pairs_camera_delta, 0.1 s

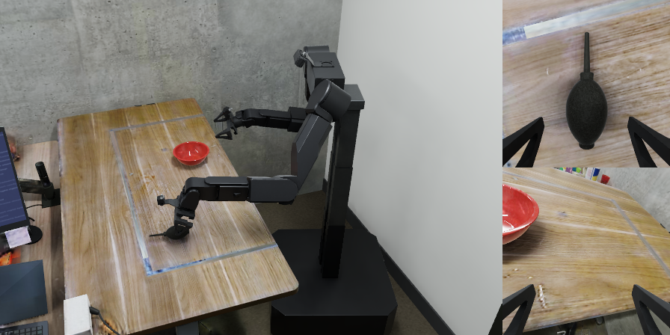R -164 -187 2333, -93 30 21, -12 -79 61, 99. L -264 206 1769, -38 79 49, -11 -56 82, 87. Base. Camera 1234, 0 -83 -56

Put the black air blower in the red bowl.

R: position x=+0 y=+0 z=+0 | L: position x=-6 y=+9 z=+14 rotation rx=+0.4 ry=+1.0 rz=+0.0 grip=-5 | base forward=+0 left=+0 turn_left=+0.0
